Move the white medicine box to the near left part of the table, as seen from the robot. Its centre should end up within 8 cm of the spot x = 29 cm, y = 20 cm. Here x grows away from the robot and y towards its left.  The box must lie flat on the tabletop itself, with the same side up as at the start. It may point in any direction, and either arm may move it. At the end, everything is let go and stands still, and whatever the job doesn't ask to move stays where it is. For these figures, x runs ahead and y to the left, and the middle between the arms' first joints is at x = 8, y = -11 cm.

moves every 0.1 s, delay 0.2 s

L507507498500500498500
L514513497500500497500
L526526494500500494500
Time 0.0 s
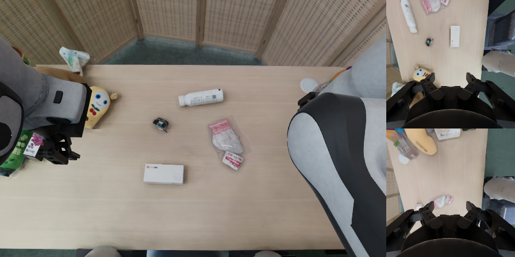C569 R559629292499600502496502400085e556545173 L435630293500600500498500400085e431546175

L536537491500500492500
L545551487499500490500
L551561485499500489500
L552567484499499488500
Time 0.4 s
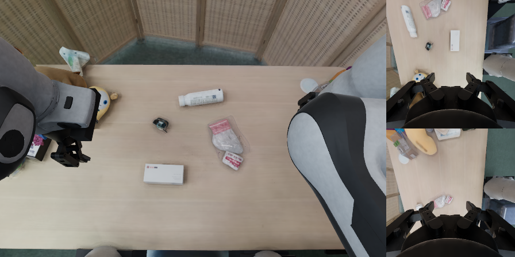C569 R559629292499600502496502400085e556545173 L441635292506600500497500400085e430545175

L551570484499499487500
L545569486499499488500
L540568488498500488500
L532563490498500489500
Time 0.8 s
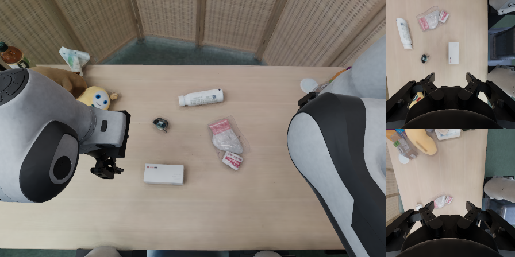C569 R559629292499600502496502400085e556545173 L458655288520598501497501400085e427543182

L526560492498500490500
L519556494498501492500
L514552496499501494500
L509547498499501497500
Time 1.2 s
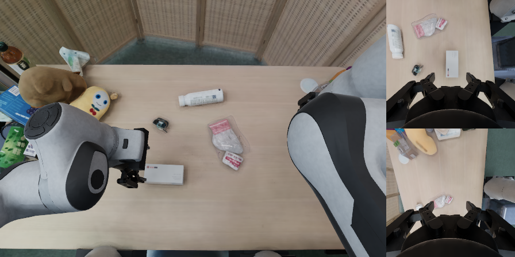C569 R559629292499600502496502400085e556545173 L468671286531595500497501400085e426539197

L506542499
L504534500
L503528503
L502519504
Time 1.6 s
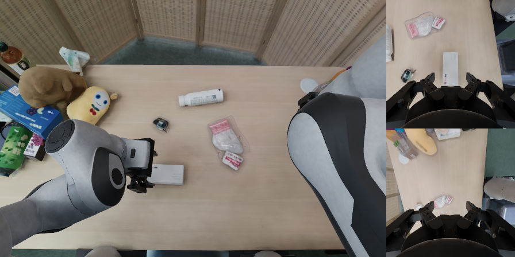C569 R559629292499600502496502400085e556545173 L471681284535594500497501400085e428537211

L500513505
L499508504
L499505504
L499504503
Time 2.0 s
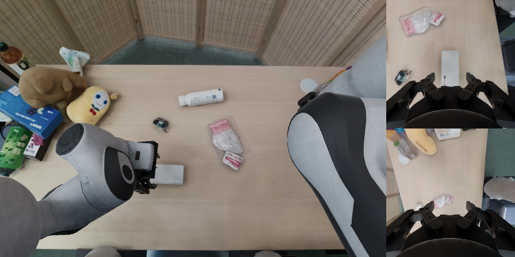C569 R559629292499600502496502400085e556545173 L471686284534594499497500400085e432537218

L499504502
L500504501
L500504500
L500502500
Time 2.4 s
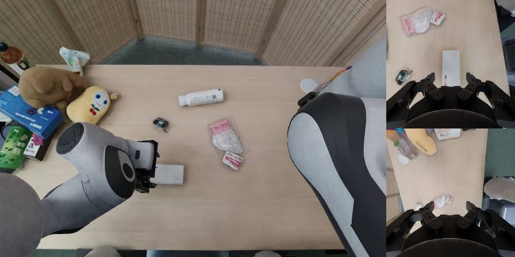C569 R559629292499600502496502400085e556545173 L471686285534594499497501400085e433537219

hold
hold
hold
hold
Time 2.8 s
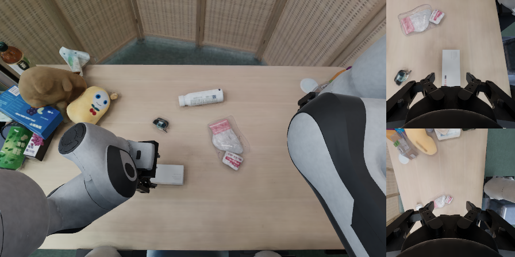C569 R559629292499600502496502400085e556545173 L471687285534594499496500400085e434537220

hold
L501502499
L502505499
L503507499
L504510499
L503509499
L503510500
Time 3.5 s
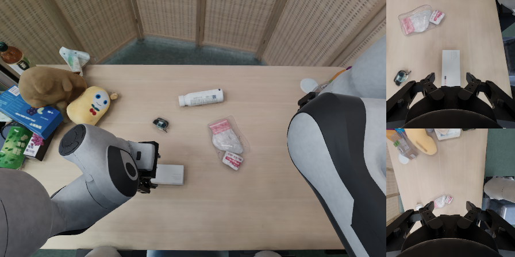C569 R559629292499600502496502400085e556545173 L472688284534594500497501400085e435538221

L503510501
L504510501
L504511501
L503509501
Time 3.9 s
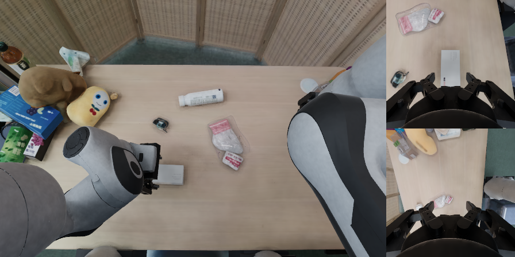C569 R559629292499600502496502400085e556545173 L472690284534594499497501400085e437538224

L503510500
L504510500
L504511500
L505511500
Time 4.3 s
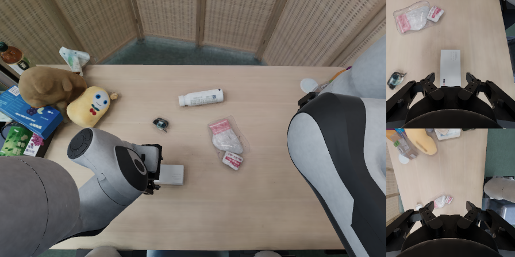C569 R559629292499600502496502400085e556545173 L473693284534594499497501400085e440539227

L504509500
L505510500
L505510500
L506511500
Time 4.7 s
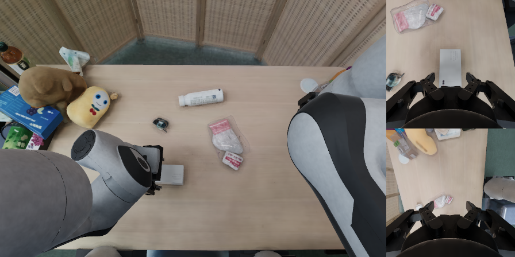C569 R559629292499600502496502400085e556545173 L474695284534594499497501400085e443540230

L506511500
L506509500
L506510500
L506510500
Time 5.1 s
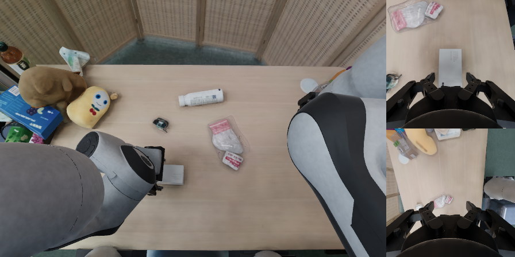C569 R559629292499600502496502400085e556545173 L475698284534594499497501400085e446541232

L506511500
L506511500
L505510500
L504507500500500501460
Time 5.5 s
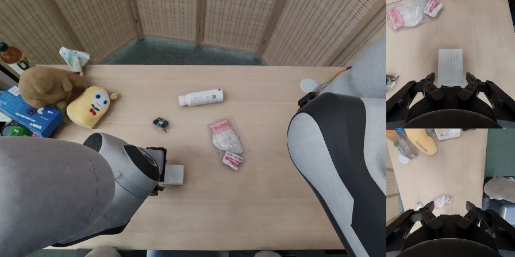C569 R559629292499600502496502400085e556545173 L476700284534594500497501400085e448542235

L504504500500500501460
L504502500500500500460
L504501500500500500460
L503501499500500500460
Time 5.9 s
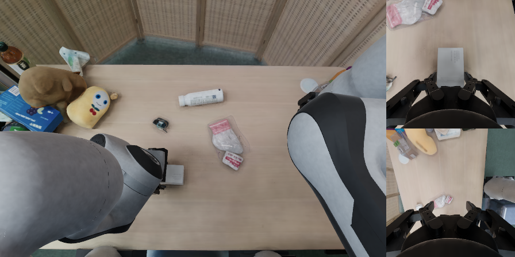C569 R559629292499600502496502400085e556545173 L476701284534594500497501400069e450543236

L503501499499500500460
L502501499499500500460
L502501499499500500460
L502501499
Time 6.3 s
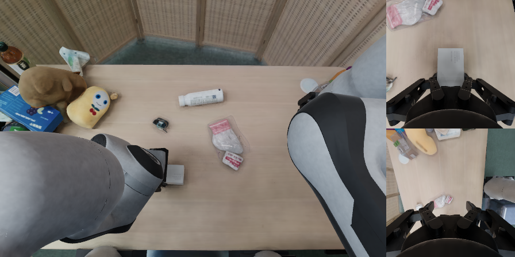C569 R559629292499600502496502400085e556545173 L476701284534594500497501400056e450543237

hold
hold
hold
hold
hold
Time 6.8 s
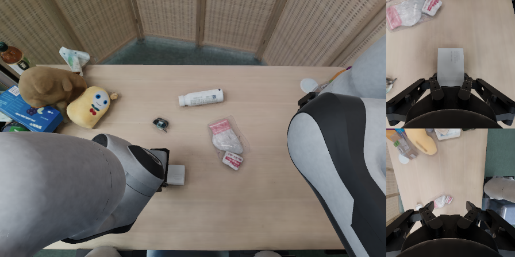C569 R559629292499600502496502400085e556545173 L477701284534594500496501400056e450543237

hold
hold
hold
hold
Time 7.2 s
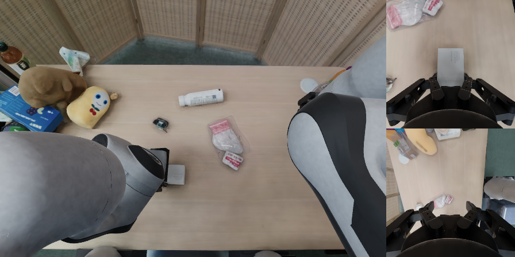C569 R559629292499600502496502400085e556545173 L477701284534594500497501400056e450543237

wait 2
L499492499
L499483499
L492471497500502500490
L484459495501503499490
L464455489502511497490
L448455483502518496490
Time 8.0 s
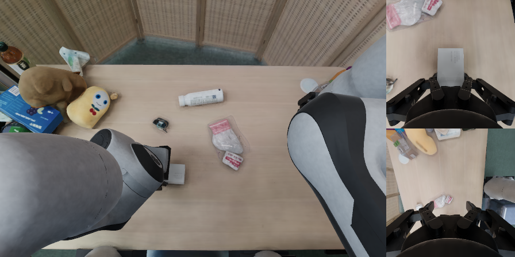C569 R559629292499600502496502400085e556545173 L476699285530595496494498400056e446542233

L434463475501524494490
L428471470501527494490
L428480467502530494490
L430486466502532494490
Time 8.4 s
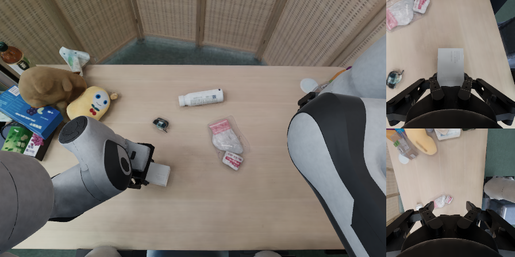C569 R559629292499600502496502400085e556545173 L458691282528595489473497404056e433538223

L436491468502532495490
L440495470502531495490
L448498473502529495490
L453501475502527495490
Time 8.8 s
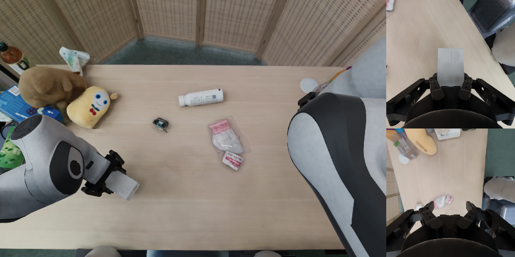C569 R559629292499600502496502400085e556545173 L435689274525595480445497417056e425537215

L461504478502524496490
L465507480502522496490
L473511482501518497490
L478515485501515497490
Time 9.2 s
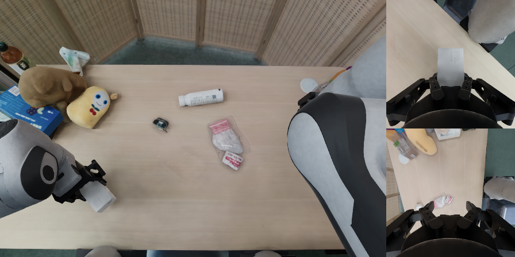C569 R559629292499600502496502400085e556545173 L421690268521595475427498432056e423538215

L485516490501510498490
L489517495501507498490
L494512498501504499490
L497507501502503498490
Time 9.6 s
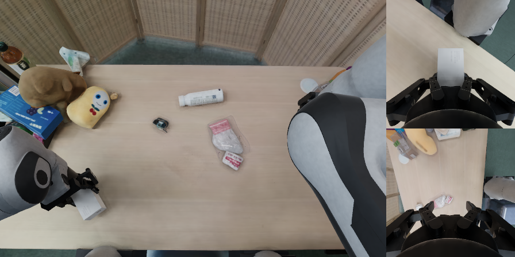C569 R559629292499600502496502400085e556545173 L415695263519594472420498440056e423538219

L500502503503502498490
L502500504503501497490
L503499504503501497490
L504499504503501497490
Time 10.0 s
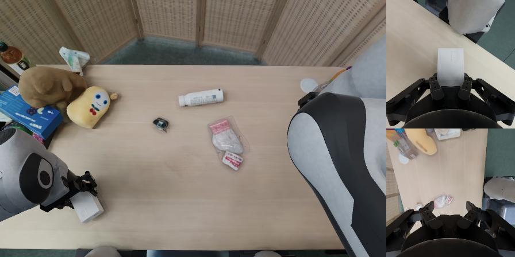C569 R559629292499600502496502400085e556545173 L414697263518594470419497441056e423538223

L504499503503501498490
L504499502
L503499501
L503499500
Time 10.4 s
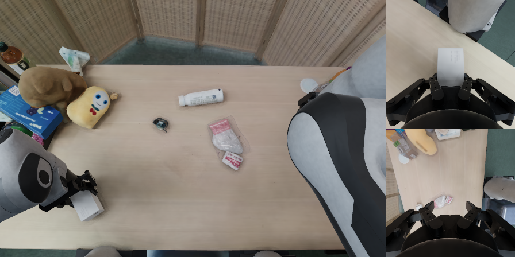C569 R559629292499600502496502400085e556545173 L414697264520594472419500442056e423538223

L503499499
L502499499
L502499499
L502499499
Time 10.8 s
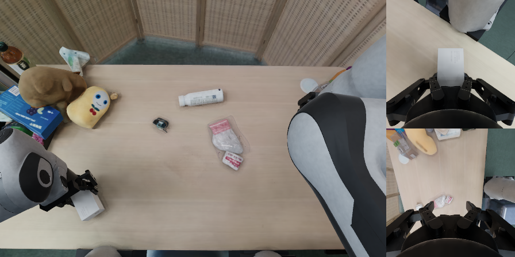C569 R559629292499600502496502400085e556545173 L414697264520594473419500442056e423538223

L502499498
hold
hold
hold
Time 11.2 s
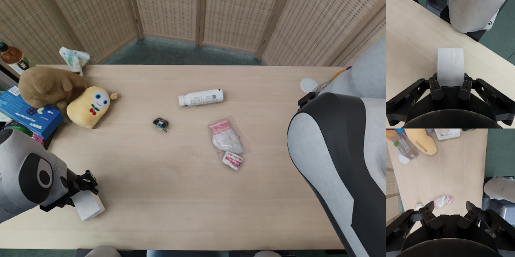C569 R559629292499600502496502400085e556545173 L415696264520594473419501442056e423538222

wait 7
L498503500
L498506500
L498507500
L499510499
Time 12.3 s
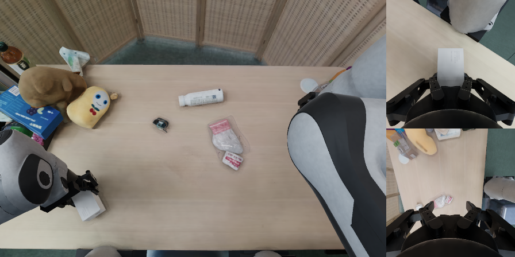C569 R559629292499600502496502400085e556545173 L415696264520594474419501442056e423538222

L500512499
L500512499
L501513499
L501513500
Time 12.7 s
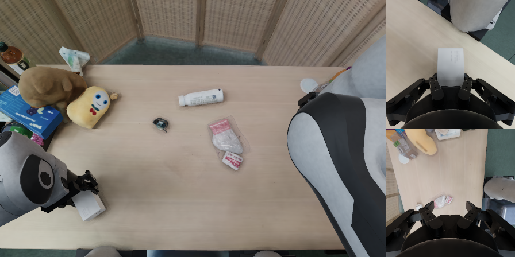C569 R559629292499600502496502400085e556545173 L414698264521594474420501440056e423539225

L501512500
L501509501499503500490
L501507502499503500490
L501505503
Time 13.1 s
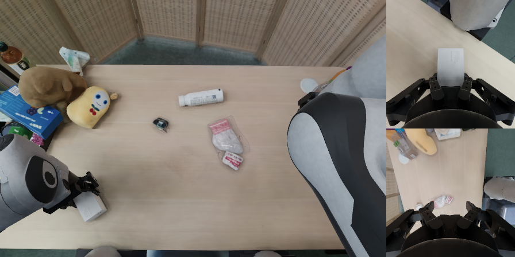C569 R559629292499600502496502400085e556545173 L414700263521594474420501440056e424539228

L501504503
L501504503
L500503503
L499503503
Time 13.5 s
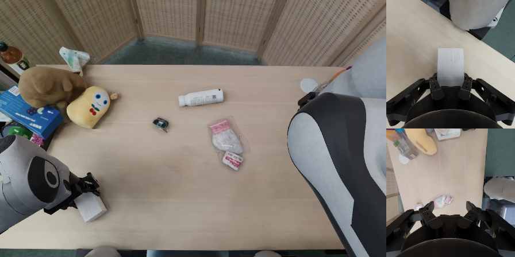C569 R559629292499600502496502400085e556545173 L415701263521594474420501440056e424539229

L499502502
L500500500
hold
hold
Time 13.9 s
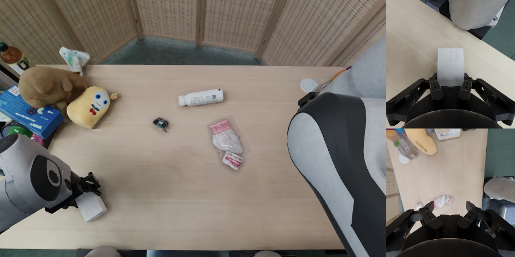C569 R559629292499600502496502400085e556545173 L415701263520594473419501441056e425540231

hold
L500500500500500500529
L500500500500500500529
L500499500500500500529
L500499500500500500522
L498493502500500500513
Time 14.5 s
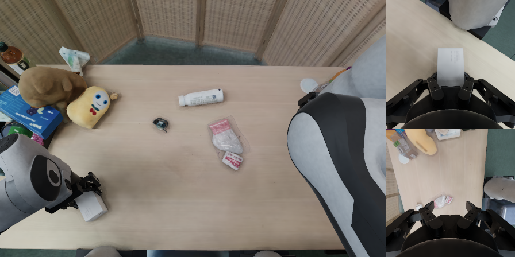C569 R559629292499600502496502400085e556545173 L415701263520594473419501441072e425540231

L497487503500500500505
L495475506
L494465507
L491452510
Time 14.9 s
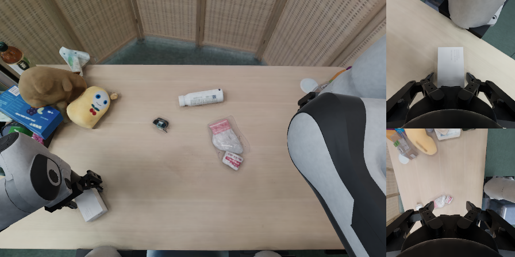C569 R559629292499600502496502400085e556545173 L414701264519594473418501443085e425539229

L488443512501497499500
L488442510501496499500
L489445508501497500500
L491455504
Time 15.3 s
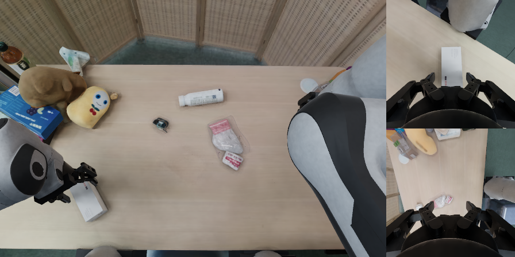C569 R559629292499600502496502400085e556545173 L412688269520594472418501443085e423538216

L492463500
L493476496
L493485493498498502500
L493491491498498502500
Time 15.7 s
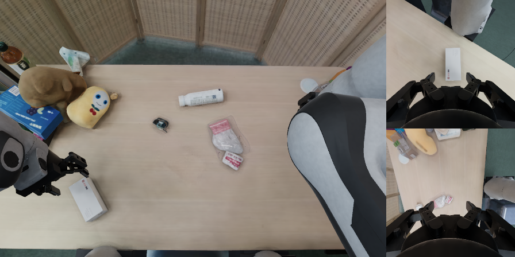C569 R559629292499600502496502400085e556545173 L411678272522594475418503443085e422538205

L493494491498498502500
L493494491498498502500
L493494491498498502500
L495495493
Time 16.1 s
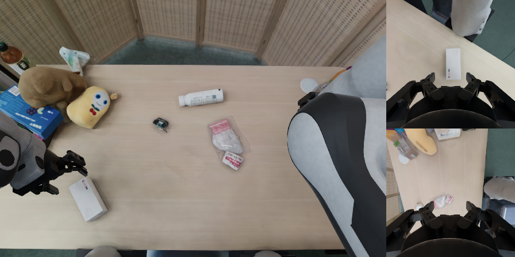C569 R559629292499600502496502400085e556545173 L411677273522594475418503442085e422538203

L497496496
L499497498
hold
L502501499
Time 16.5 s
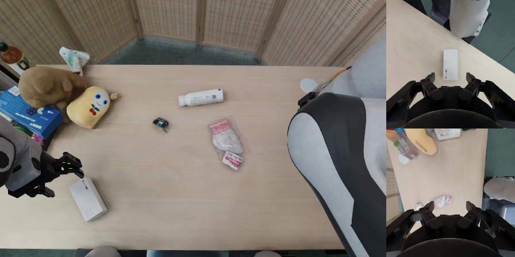C569 R559629292499600502496502400085e556545173 L409675271521594473419501441085e422538201

L502502499
L502503499
L501502499
L501502499
hold
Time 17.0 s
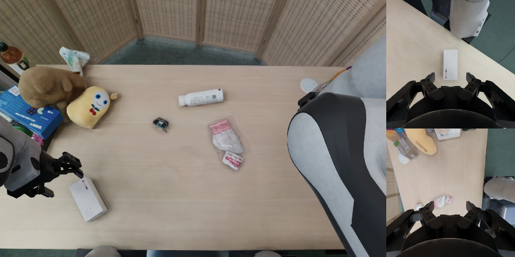C569 R559629292499600502496502400085e556545173 L409675271521594473419501441085e422538200

hold
hold
hold
hold
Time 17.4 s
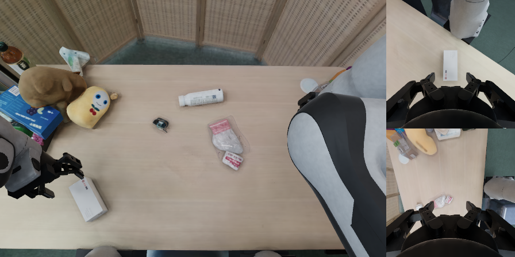C569 R559629292499600502496502400085e556545173 L409675270521594473419501441085e422538200

hold
hold
hold
hold
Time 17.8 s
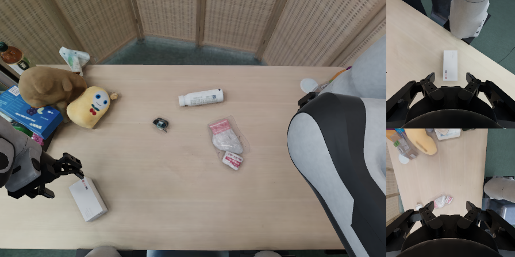C569 R559629292499600502496502400085e556545173 L409675270521594473419501441085e422538200

hold
hold
hold
hold
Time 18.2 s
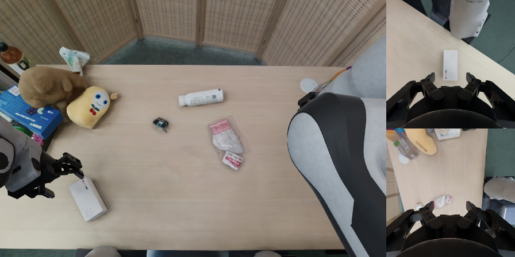C569 R559629292499600502496502400085e556545173 L409675270521594473419501441085e422538200

hold
hold
hold
hold
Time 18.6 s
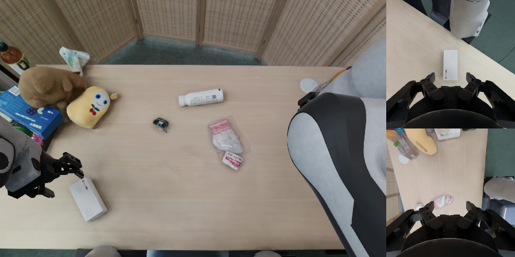C569 R559629292499600502496502400085e556545173 L409675271521594474419501441085e422538200

done
